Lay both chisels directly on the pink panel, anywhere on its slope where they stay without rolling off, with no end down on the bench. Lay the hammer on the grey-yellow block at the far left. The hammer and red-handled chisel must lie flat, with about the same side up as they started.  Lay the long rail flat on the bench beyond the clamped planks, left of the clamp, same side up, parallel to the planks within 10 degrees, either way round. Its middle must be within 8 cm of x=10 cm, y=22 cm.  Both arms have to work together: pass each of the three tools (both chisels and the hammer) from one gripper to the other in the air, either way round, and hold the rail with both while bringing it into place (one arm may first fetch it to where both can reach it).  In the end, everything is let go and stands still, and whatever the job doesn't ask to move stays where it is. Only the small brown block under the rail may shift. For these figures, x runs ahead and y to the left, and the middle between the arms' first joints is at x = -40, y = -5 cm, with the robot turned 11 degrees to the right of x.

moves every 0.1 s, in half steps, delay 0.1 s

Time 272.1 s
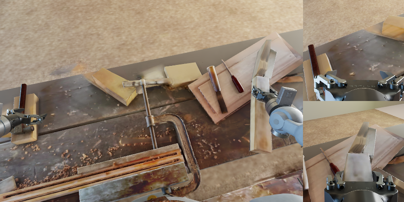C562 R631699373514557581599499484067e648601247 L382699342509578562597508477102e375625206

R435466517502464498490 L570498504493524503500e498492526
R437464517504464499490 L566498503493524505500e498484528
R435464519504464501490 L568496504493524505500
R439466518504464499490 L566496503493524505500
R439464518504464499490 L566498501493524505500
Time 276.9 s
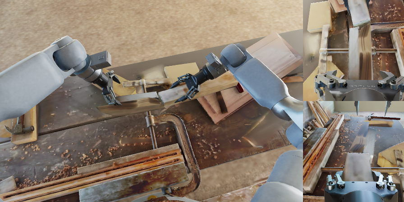C562 R528694358424559473466499594067e621638296 L475682352537592508512504401102e403590269

R497490504 L498506498
R500492502 L498506498
R500494502 L498506498
R500494502 L498506498
R498494502 L498506498
R498494502 L498506498
R498496502 L498504498
R498496502
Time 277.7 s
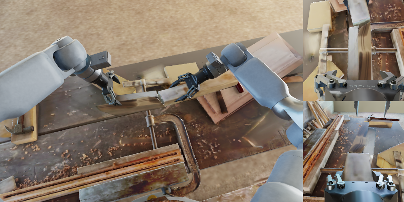C562 R528694358423559473466499594067e621638296 L474682352537593508513504401102e403590269

R498496502
R498496502
R500496502
R500496502
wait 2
L502508500
L504514499
L514540498500502498500
L523560497
Re503480505 L517548494498502498500
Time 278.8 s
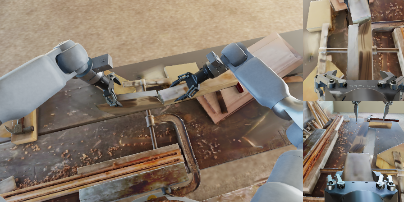C562 R528693359423558474466498594067e621637296 L476687352537592509513504401102e403592270

Re503476505 L515536494
R504502501 L516538500503500496500
R504504499 L516538498
R502504498 L513530496e507506509
R500504498 L508510501500502498460e507496505
